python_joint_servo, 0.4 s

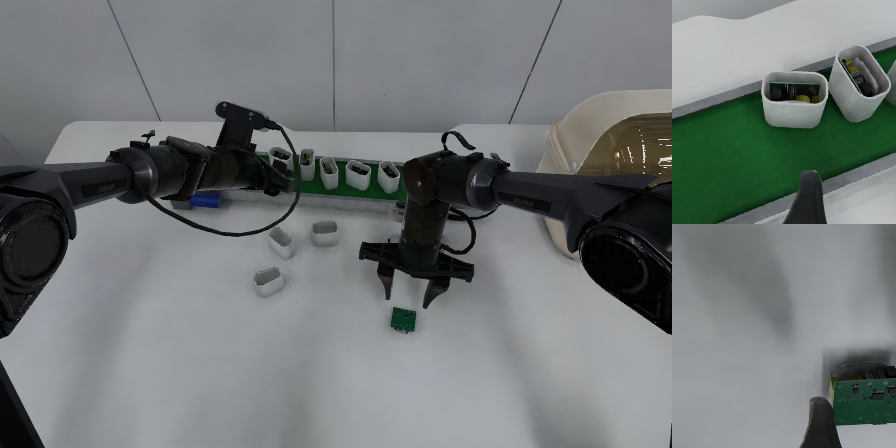R joints 32 124 -84 7 65 44, 292 -83 55, -26 5 -96, -26 -97 2, 52. L joints -14 113 -69 -73 11 80, 486 144 135, 63 -34 -69, -45 -89 3, 61. Camera -13 33 677, 58 0 -82, -1 -100 0
right.servo_j([0.565, 2.165, -1.474, 0.129, 1.142, 0.766])
right.gripper.move(0.052)
left.servo_j([-0.246, 1.980, -1.199, -1.266, 0.195, 1.405])
left.gripper.move(0.061)

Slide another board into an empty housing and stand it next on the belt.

right.servo_j([0.565, 2.163, -1.474, 0.129, 1.144, 0.766])
right.gripper.move(0.053)
left.servo_j([-0.512, 1.809, -0.921, -1.377, -0.232, 1.049])
left.gripper.move(0.062)
